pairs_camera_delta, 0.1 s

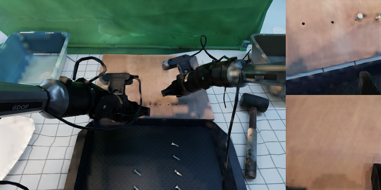R 108 -17 699, -26 15 95, 91 -31 29, 0. L -33 53 581, 28 21 94, 96 2 -29, 18. Camera 531, 3 -67 -74

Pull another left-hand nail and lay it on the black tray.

R: position x=+0 y=+0 z=+0 | L: position x=+2 y=-38 z=+40 rotation rx=+16.5 ry=+4.6 rz=+15.7 grip=+1
